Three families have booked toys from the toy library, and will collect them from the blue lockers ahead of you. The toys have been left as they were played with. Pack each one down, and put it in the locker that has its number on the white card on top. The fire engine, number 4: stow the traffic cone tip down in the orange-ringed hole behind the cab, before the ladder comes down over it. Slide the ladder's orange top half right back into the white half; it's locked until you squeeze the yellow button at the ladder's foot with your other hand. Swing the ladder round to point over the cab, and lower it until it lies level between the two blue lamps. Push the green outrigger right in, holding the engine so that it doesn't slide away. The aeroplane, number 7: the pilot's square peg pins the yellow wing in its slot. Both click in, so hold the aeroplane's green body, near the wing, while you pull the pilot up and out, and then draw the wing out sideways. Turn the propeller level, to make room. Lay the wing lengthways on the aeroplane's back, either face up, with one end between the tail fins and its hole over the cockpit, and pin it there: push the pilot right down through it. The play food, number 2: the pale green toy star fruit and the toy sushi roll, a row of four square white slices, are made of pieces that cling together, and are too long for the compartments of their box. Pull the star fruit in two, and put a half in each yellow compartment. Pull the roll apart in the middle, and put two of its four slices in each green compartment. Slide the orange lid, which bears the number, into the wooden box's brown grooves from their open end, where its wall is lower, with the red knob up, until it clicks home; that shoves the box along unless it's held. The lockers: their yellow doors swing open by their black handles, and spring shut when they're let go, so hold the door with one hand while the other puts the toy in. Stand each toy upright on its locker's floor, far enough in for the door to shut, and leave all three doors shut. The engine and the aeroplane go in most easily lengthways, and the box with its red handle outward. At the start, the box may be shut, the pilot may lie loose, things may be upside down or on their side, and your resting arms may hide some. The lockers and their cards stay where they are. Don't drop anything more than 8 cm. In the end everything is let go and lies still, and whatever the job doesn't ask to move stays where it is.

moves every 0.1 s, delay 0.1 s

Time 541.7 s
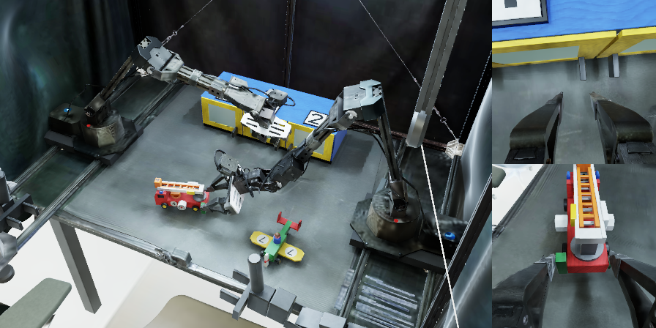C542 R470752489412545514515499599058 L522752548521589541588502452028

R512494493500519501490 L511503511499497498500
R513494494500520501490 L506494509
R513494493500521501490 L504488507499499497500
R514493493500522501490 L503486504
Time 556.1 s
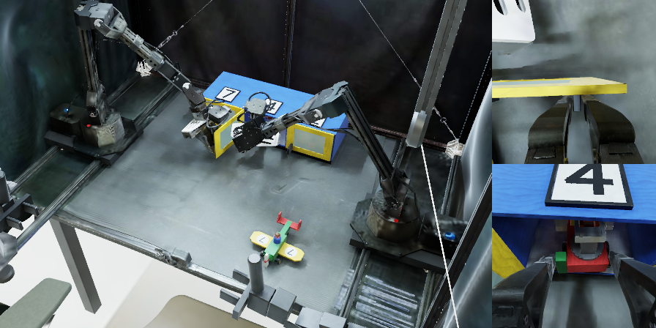C542 R517753568532545583593498465058 L476761549536590474440501420008

R504502506
R504504505
R505506504
R504505503
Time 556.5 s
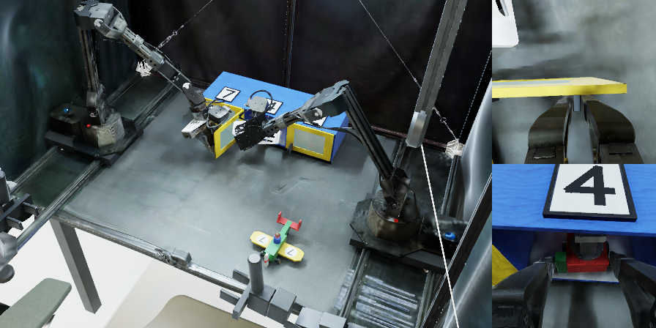C542 R518753570532545584594499465058 L476761549536590474440501420008

R503506500
R503505499
R503506498
R502505498
R502505499
R502505499
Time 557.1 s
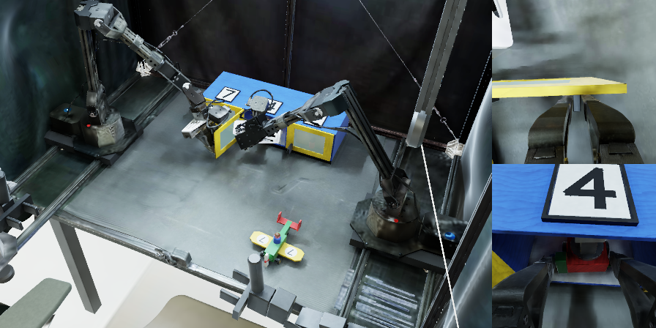C542 R518753571532545584594499465058 L476761549536590474440501420008

R502503499
R501502499
hold
hold
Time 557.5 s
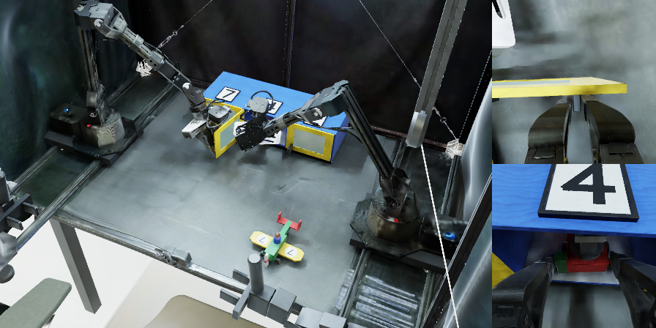C542 R519754571532545583594498465058 L476761549536590474440501420008

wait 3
R500500500500500500514
R501501500500500500511
R501501500500500500509
R501500500
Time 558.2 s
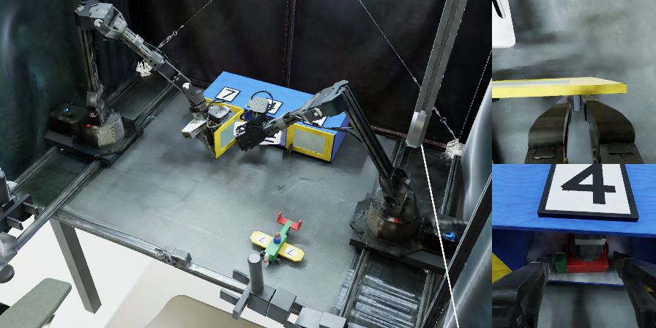C542 R519754571532545584594498465066 L476761549536590474440501420008

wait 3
R499495499
R498489498
R497486494
R495483491
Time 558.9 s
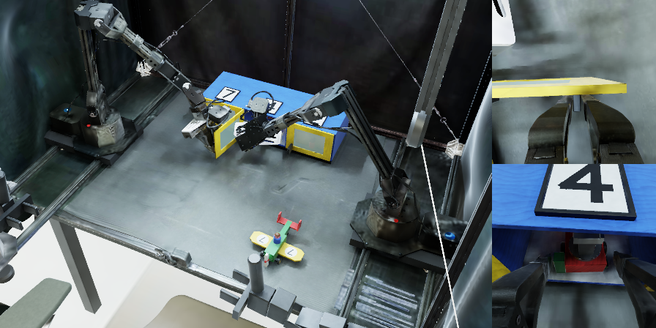C542 R520753570533545583593497464067 L476761549536590474440501420008

R490485480
R486489471
R488492464501495501500
R492492461502493501500
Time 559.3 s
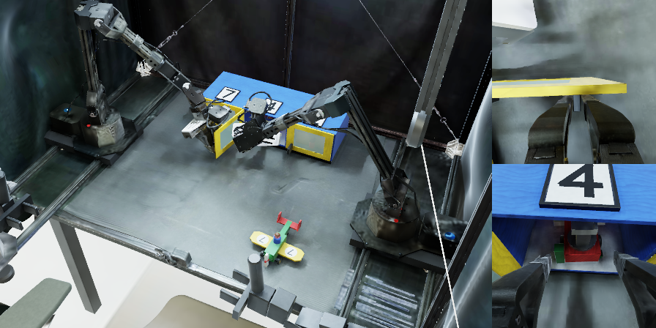C542 R517751564533545583593497464067 L476760549536590474440501420008

R500491460504488501500
R506491460505484501500
R504492472503487501500
R504493473503486500500
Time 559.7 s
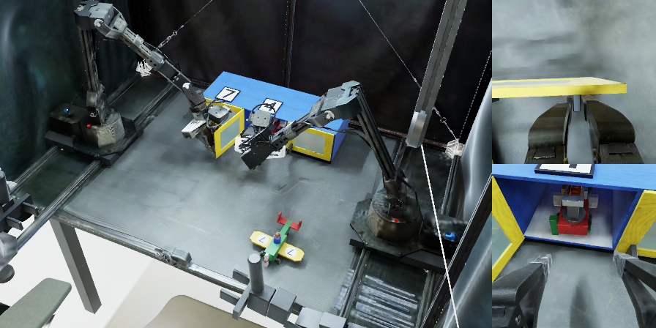C542 R518750550519541589598499479067 L476760549536590474440501420008

R506494474503487500500
R506495473503487500500
R502496481502491500500
R502497484502492500500
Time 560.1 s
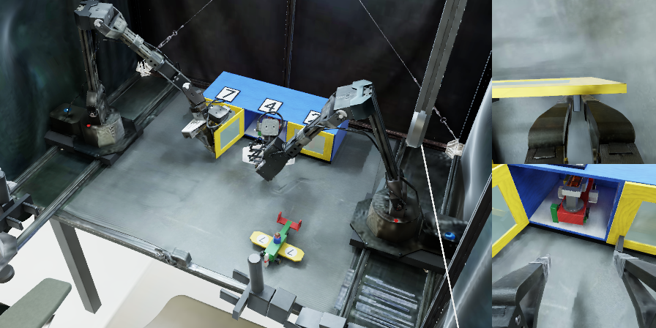C542 R520749542507538592600499492067 L476760549536590474440501420008

R503497486502493500500
R502497485502493500500
R501497486502494500500
R502497488501495500500
